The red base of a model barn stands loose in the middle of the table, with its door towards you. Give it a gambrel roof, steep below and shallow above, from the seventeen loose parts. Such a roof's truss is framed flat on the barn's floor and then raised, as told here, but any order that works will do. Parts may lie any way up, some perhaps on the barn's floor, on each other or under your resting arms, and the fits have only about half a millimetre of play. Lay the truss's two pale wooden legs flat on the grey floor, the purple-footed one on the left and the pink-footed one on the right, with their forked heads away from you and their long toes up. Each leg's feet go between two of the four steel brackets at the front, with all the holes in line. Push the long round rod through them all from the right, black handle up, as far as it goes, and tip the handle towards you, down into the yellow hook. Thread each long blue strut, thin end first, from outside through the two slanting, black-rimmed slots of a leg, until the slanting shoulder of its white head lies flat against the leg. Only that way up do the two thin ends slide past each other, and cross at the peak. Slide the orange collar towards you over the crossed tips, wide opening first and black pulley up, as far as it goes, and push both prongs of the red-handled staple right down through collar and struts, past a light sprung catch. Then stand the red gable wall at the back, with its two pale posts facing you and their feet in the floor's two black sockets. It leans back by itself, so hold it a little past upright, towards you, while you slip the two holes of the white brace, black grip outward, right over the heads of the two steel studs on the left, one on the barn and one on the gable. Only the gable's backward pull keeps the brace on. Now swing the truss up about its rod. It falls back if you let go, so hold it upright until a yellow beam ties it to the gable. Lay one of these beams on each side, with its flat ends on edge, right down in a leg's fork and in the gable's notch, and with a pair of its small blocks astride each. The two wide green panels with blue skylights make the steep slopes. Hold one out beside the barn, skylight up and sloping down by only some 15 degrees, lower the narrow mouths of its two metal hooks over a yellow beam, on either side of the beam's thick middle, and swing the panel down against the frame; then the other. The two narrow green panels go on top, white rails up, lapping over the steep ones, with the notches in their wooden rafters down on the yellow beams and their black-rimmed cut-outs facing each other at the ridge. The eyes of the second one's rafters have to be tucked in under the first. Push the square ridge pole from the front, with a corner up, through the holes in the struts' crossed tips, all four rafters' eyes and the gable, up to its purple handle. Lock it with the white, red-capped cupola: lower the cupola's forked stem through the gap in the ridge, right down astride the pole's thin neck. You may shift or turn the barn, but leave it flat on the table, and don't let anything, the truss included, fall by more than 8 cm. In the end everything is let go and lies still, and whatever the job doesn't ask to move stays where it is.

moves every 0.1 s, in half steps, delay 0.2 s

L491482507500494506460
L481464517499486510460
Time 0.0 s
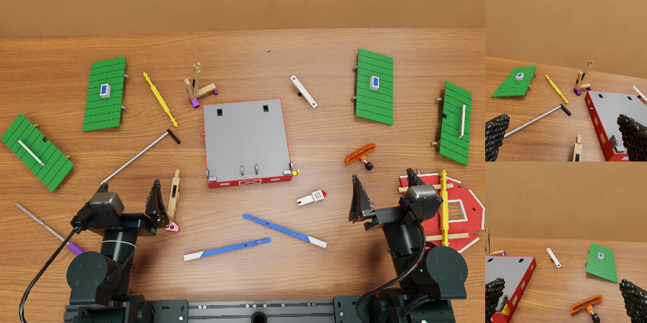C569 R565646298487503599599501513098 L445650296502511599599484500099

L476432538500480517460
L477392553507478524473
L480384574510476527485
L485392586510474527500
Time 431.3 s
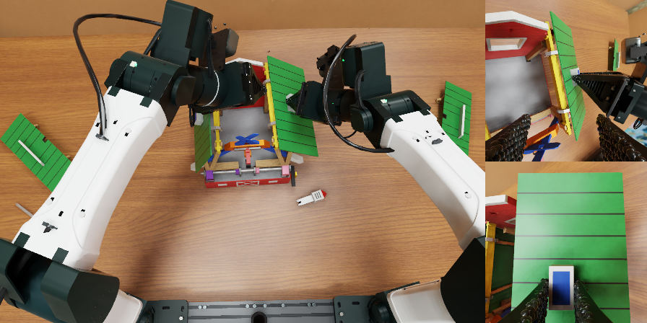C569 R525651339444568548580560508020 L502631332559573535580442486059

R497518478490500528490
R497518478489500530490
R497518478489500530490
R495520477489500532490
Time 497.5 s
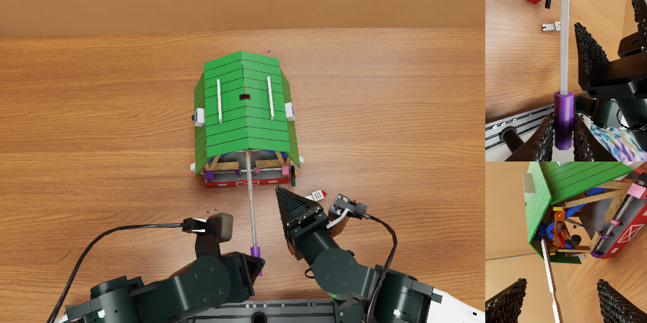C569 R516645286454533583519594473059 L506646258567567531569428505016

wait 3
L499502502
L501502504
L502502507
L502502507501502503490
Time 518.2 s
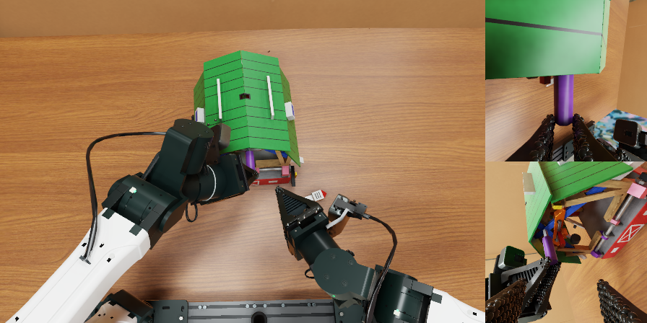C569 R516645286454533582519594473060 L504647298567568530570429505015

L496504522
L496504522
L496504522
L496504522
L499504510499500502490
L502502501
L504502495498502499490
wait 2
L501502498498500499514
L501502498498500499510
L500502500498500499506
L501496503
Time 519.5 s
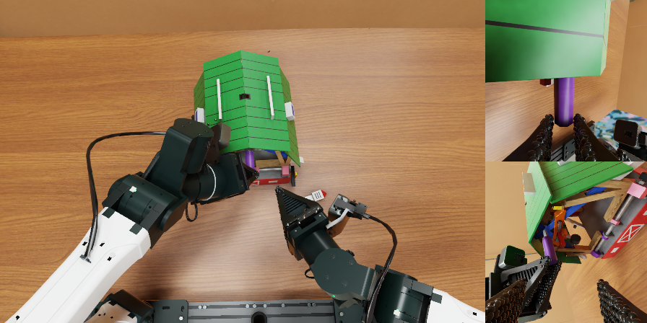C569 R516645286454533582519594473060 L504648297567568530570429506026

L501496503
L501496504
L501496504
L499496497502498501500
L499498491501496503500
L499498491
L498498489
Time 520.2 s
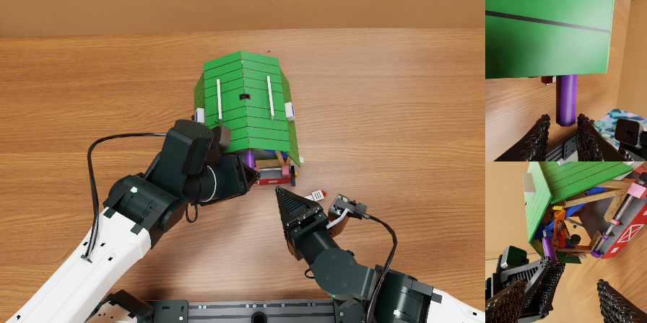C569 R516645286454533582519594473060 L504648297567568529570429506024

L496498488506496502500
L497500484506498502500
L495498490
L495498496
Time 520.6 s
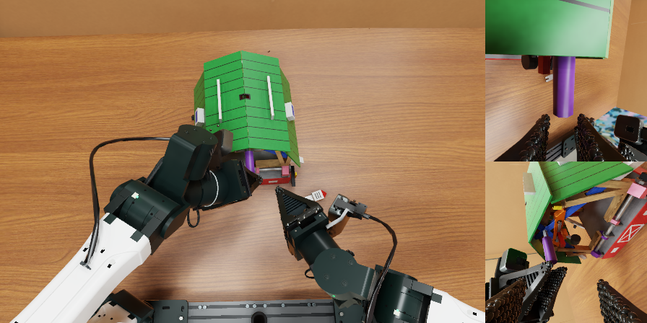C569 R516645286454533582519594473060 L505648294567569529570429506024

L496498501
L495498502
L495498502
L495498502
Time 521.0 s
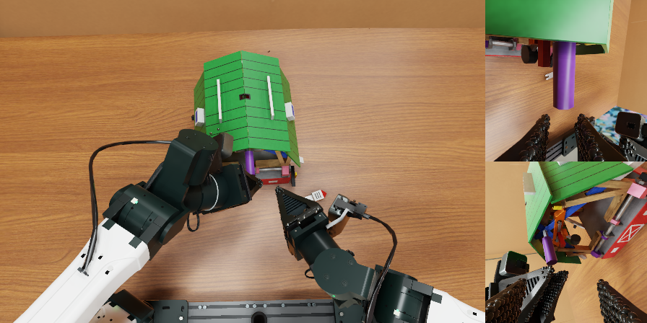C569 R516645286454533582519594473060 L505648293567569529570429506024

L497498503
hold
hold
hold
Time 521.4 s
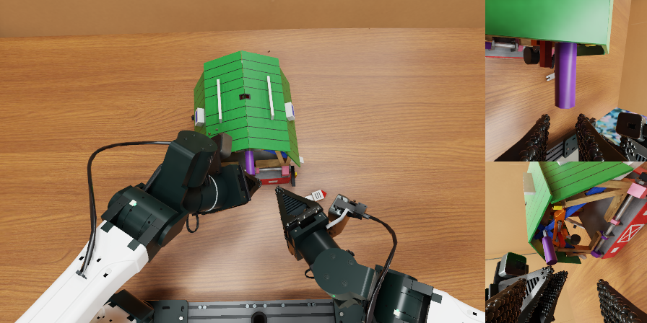C569 R516645286454533582519594473060 L504648294566569531571430505024

hold
hold
L501500498500500500482
L500500500500500500482
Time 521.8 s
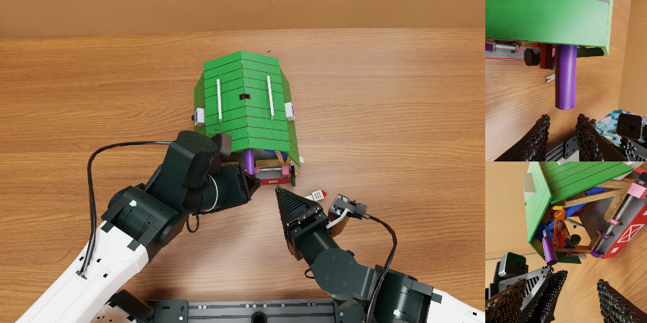C569 R516645286454533582519594473060 L504648294566569531571430505024

L500500500500500500494
hold
hold
hold
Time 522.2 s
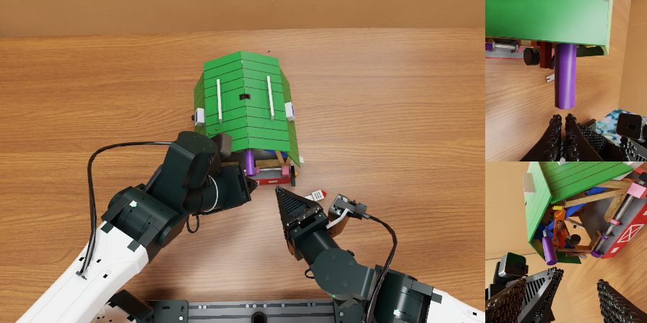C569 R516645286454533582519594473060 L504648294566569531571430506003

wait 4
L498500506
L496500511498502499500
L495500513
L497500516
L501496515
L505492517
L504488518
L505484521
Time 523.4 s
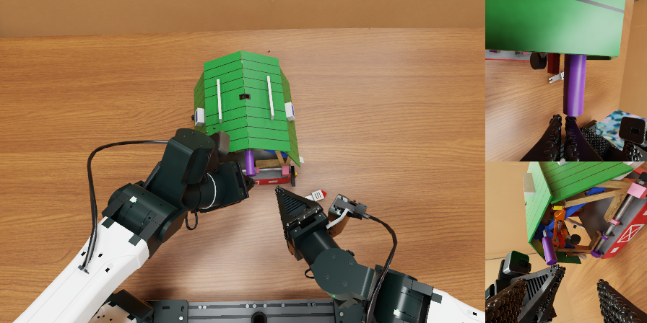C569 R516645286454533582519594473060 L503650295565570530571430507003

L505482523505504498500
L505484523
L502484524
L501482526
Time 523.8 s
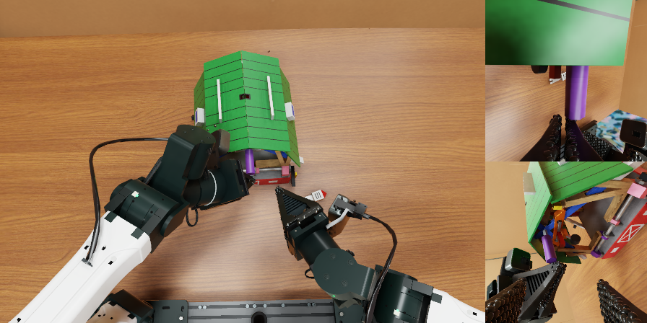C569 R516645286454533582519594473060 L503650296565570529571430507003

L501482528506502500500
L501482528506500500500
L502482524
L502484520
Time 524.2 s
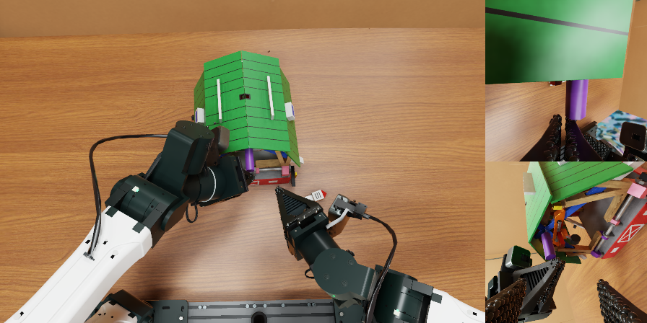C569 R516645286454533582519594473060 L503650298565570530571430507003

L502484520
L500484519
L500484519
L500484519
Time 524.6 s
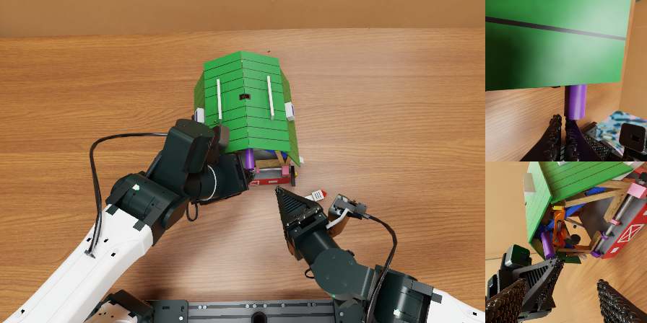C569 R516645286454533582519594473060 L503650298565570530571430507003

L502488513
L500494506
hold
hold
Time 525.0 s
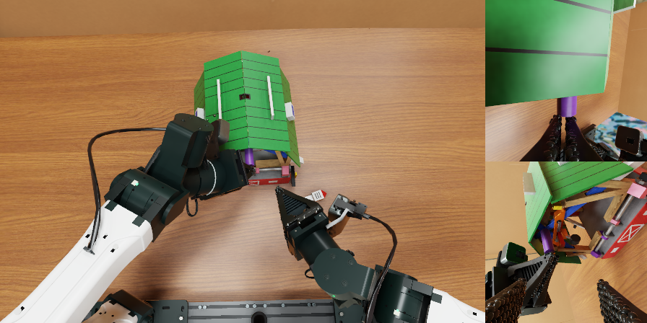C569 R516645286454533582519594473060 L503648300566569531571430506003

hold
R498508506496494494485 L498498480
R498516512492492487485 L499494461
R503528522483490475492 L481480451504502499500
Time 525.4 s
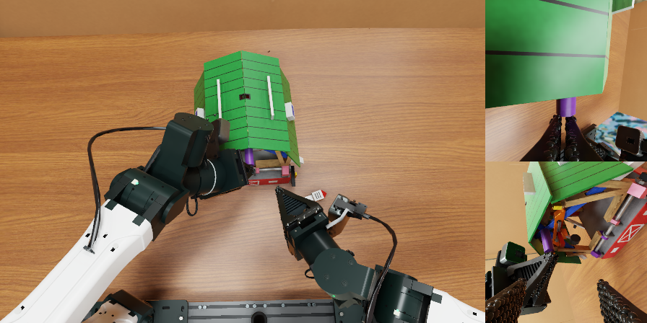C569 R515645286453533582519594473052 L503648300565569531571430505003

R506528530481490470500 L464470447506504500500
R511526534478492471500 L462486463518504502500
R517530531474492472500 L467498484532508501500
R524532529471492475500 L475512491537510503500
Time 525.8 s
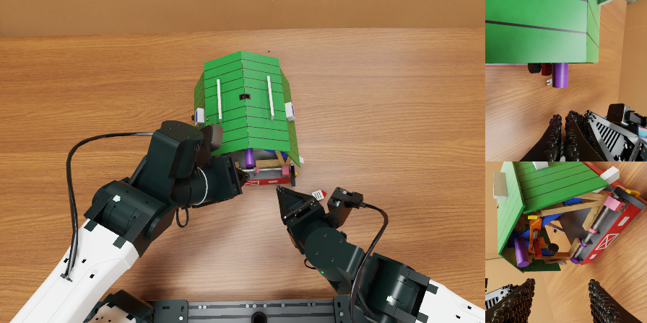C569 R519654290460551576537585462045 L499641295566567535571429501003

R525532526469492479500 L477518494541510504500
R527534520466492482500 L479516493542510506540
R528534516464492483500 L477516494542508506540
R529532514462492489500 L477516494542506506535
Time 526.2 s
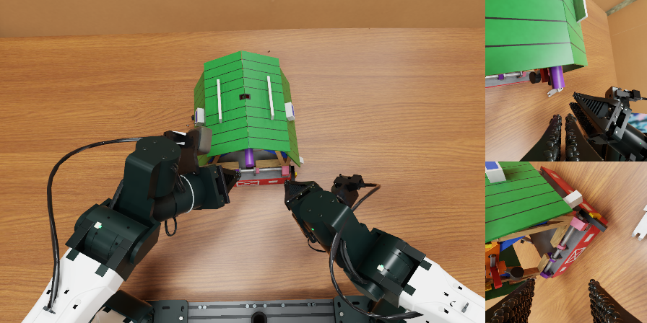C569 R526663294471572564550568446045 L496639296569555547569431480024

R530530513462492493500 L475518493542504508517
R529528508460494499500 L475520491543502511508
R528526504459494502500 L475520493543502511500
R527522503459496507500 L475522493543500511500
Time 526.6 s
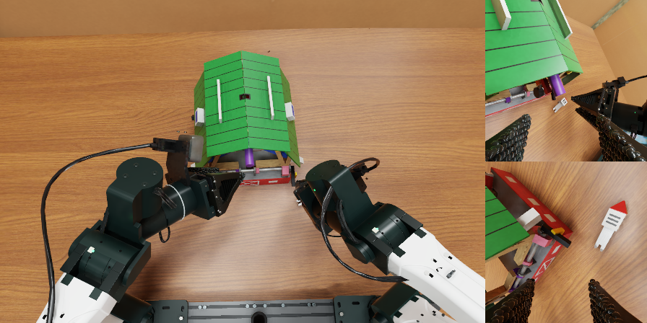C569 R534671295479587544555547431045 L493638297570542559569439461059

R527518503460498511500 L475522491543500511500
R526514505461500514500 L476524489542498513500
R526510505462502518500 L476524489542498515500
R525506507465504522500 L476526489538496513500
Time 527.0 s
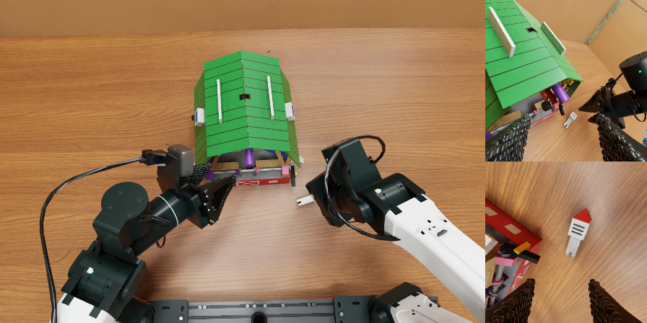C569 R541676294480596520552528420045 L489636297569526568570454446059

R525504507466506524500 L476526489538496513500
R525500509467508529500 L481524489528496510500
R524498511468510531500 L484522490523496506500
R523498514472512532500 L492526493511496504500
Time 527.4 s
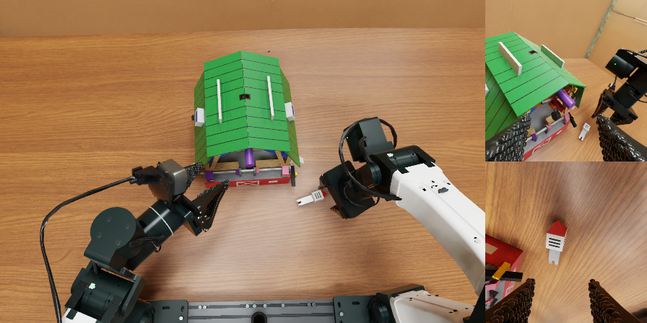C569 R547679294473596499545512412045 L486635295567511573573471438059

R522496516472516531500 L494528494
R510506525480514527500 L496528494
R498512531486512521500 L498524495
R491514526490510516500 L499526496
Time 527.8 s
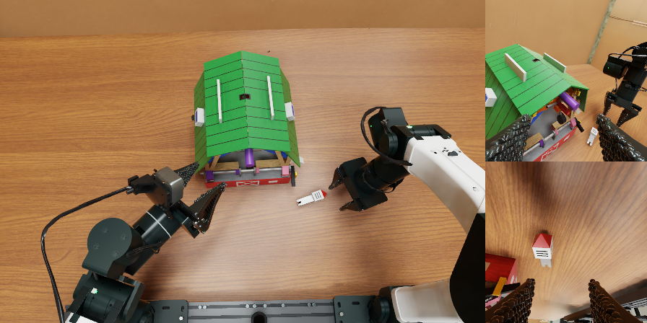C569 R552680295460591485536500407045 L485635295566507575574476437059

R489510524497506509500 L499528496
R489508524500506506500 L499520496
R490506522502504505500 L499510496
R488506521501504504500
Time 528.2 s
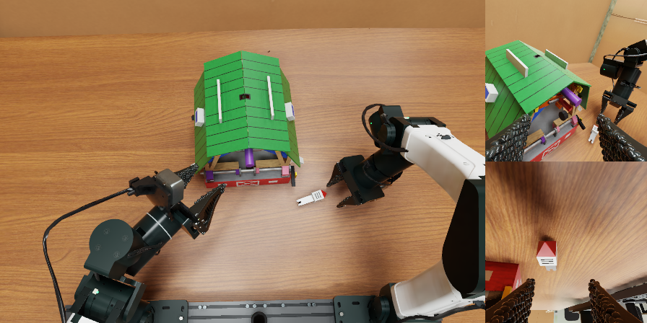C569 R551683297456588482535498406045 L485638295565509575575475438059

R489508519
R486508521
R486506516
R489502513
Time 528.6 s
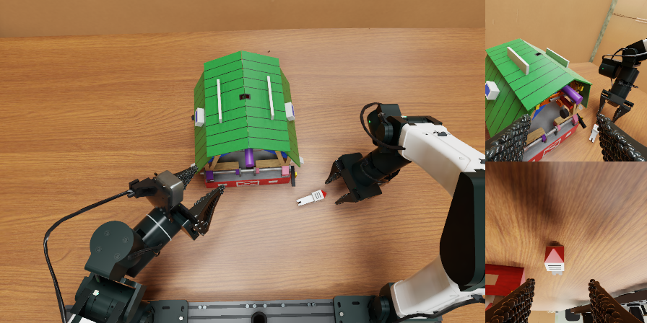C569 R551685299456588482534499406045 L484638295565509576575475438059

R490498511
R492498510
R492498510
R492498510
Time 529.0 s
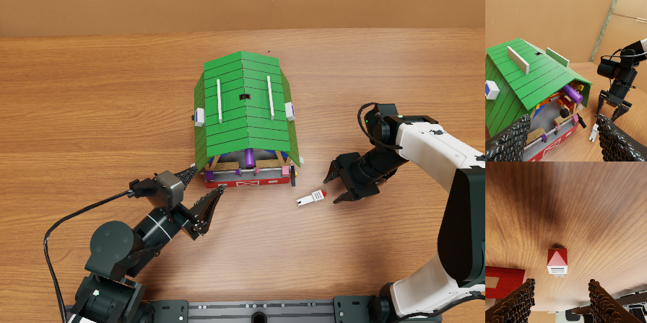C569 R550686299456588482534498406045 L484638295565509576575475438059

R493498508
R496498505
hold
hold
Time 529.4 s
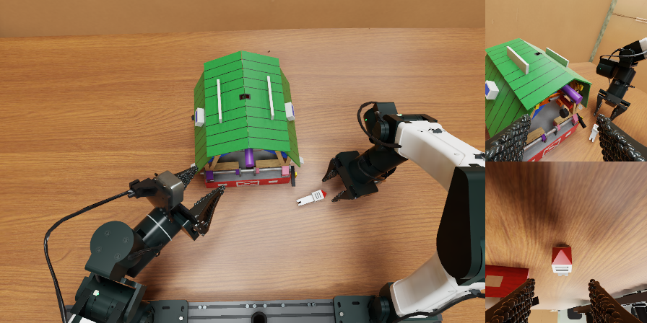C569 R549686300454587483533499406045 L484638295565509575575475438059

hold
hold
R495512496
R489522494
R486532486499500502500
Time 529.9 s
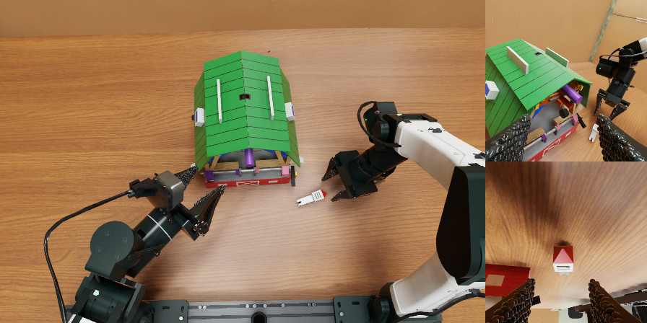C569 R549686301454587484532500405045 L484638295565509575575475438059

R486536474
R491528471493502502500
R492524474492502499500
R493522478494502500500
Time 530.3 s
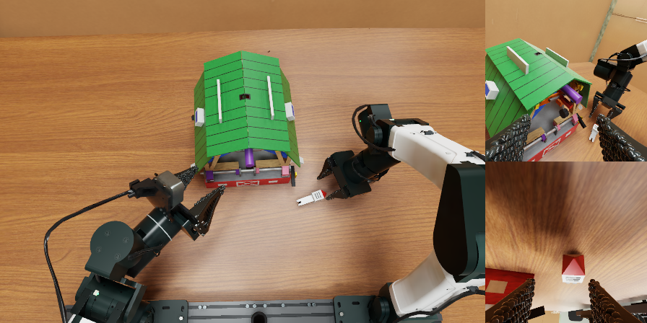C569 R547690302454587486533503406045 L484638295565509575575475438059

R491524478494500500500
R493524476494500500500
R493524476494500500500
R493522476
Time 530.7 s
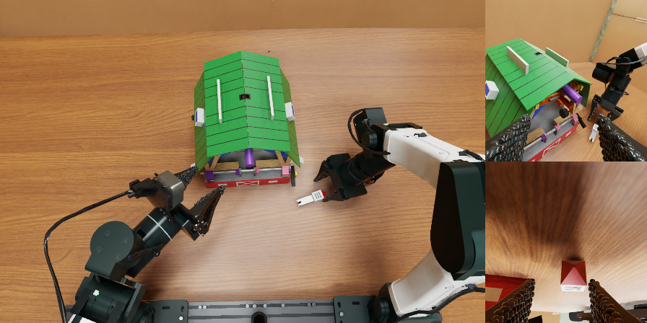C569 R545692302453587487533503405045 L484638295565509575575475438059

R495520477494500498500
R497514478494500498500
R501510479494500500500
R503510480494500500500
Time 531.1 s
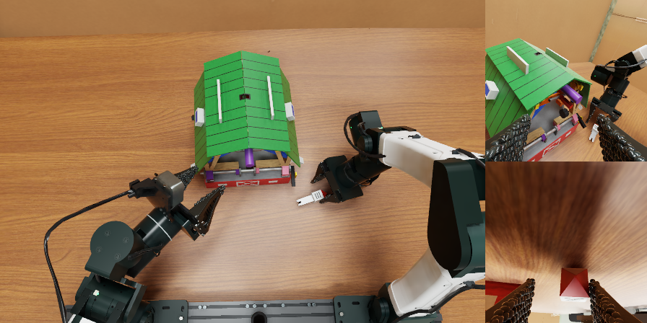C569 R544694301453588487533504406045 L484638295565509575575475438059

R503510480494500500500
R502508482
R503506486
R501504490
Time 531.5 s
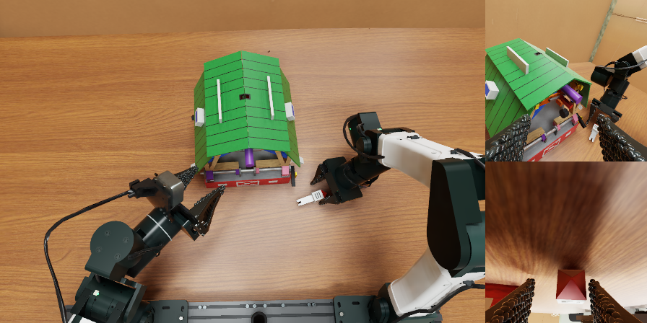C569 R544695300453587486533502405045 L484638295565509575575475438059

R502502494
hold
hold
R500500500500500500465
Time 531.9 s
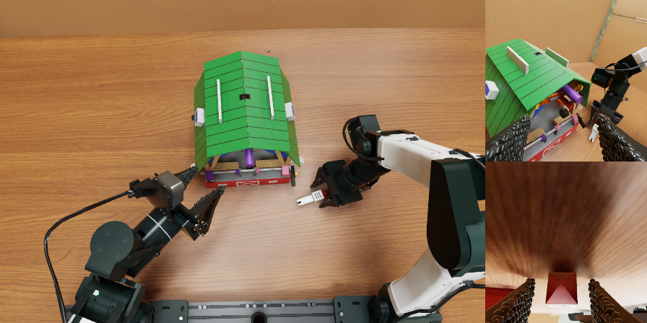C569 R544695299453587485532501405045 L484638295565509575575475438059

R499500502500500500465
R500500500500500500484
R502500501501500498489
R502500501501500498489
